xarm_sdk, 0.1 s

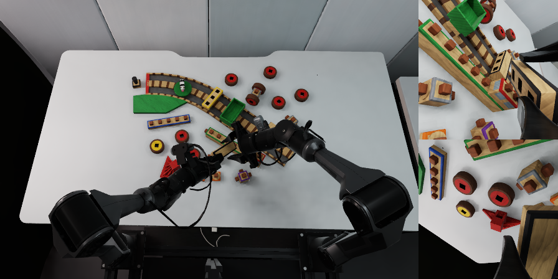R 288 -15 140, 8 63 -77, -79 -43 -44, 47. L 254 21 154, 61 -65 -45, -9 -62 78, 15. Camera -5 37 954, 37 1 -93, 2 -100 0
right.set_servo_cartesian([288.1, -14.8, 139.6, -150.5, 27.4, -46.6])
right.set_gripper_position(404)
left.set_servo_cartesian([253.5, 20.6, 154.5, 120.3, -25.8, 28.8])
left.set_gripper_position(130)

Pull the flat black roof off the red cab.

right.set_servo_cartesian([289.2, -13.9, 137.4, -150.8, 27.0, -46.7])
right.set_gripper_position(135)
left.set_gripper_position(0)
